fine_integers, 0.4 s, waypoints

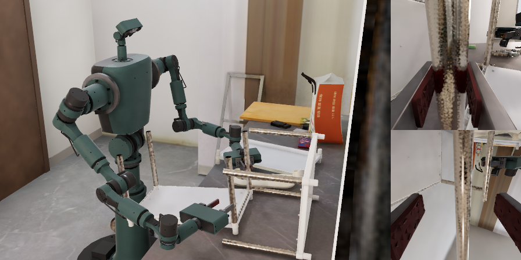R 565 -350 148, 36 93 5, -93 37 -10, 56. L 570 -17 151, 45 -89 4, -89 -45 -11, 21. Camera 942 -1676 929, -32 88 -34, 94 34 0
56455,-35044,14849,-9595,12685,8734,5601,57028,-1660,15076,14759,-10300,16447,2113

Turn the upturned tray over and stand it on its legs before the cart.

57851,-31153,14991,-9627,12642,8700,5544,57030,-1658,15076,14762,-10303,16456,0
